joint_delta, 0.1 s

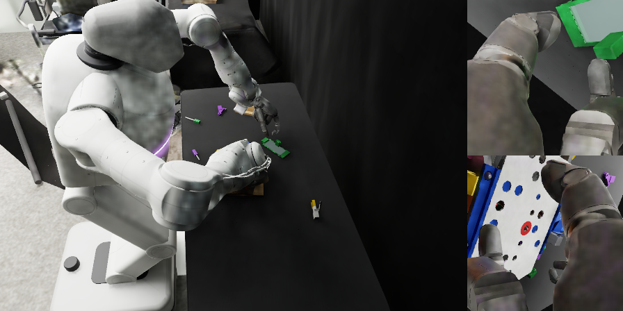R joints 114 -45 -41 105 -38 7 -25, 371 -66 171, -47 45 -76, -83 7 55, 48, tips -51 -67 200, -48 -125 200, -24 -78 97, -5 -82 91, 16 -87 80. L joints 104 -10 -86 67 28 -12 19, 531 198 76, 2 -60 -80, 73 55 -40, 33, tips -47 74 197, -45 114 197, -25 77 99, -5 79 94, 14 83 85. Camera 259 -829 1058, 8 68 -73, 99 -12 0

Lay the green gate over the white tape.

R500500500500500500500502t500500500i500501500l500500500 L482488513486470478511503t500500500i500499500
